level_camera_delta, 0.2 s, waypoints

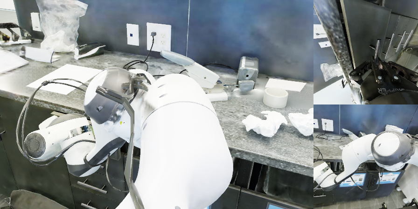R -295 680 915, 11 56 82, -23 82 -53, 13. Camera 571, 0 49 87, 100 0 0

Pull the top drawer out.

R471498434501497502487
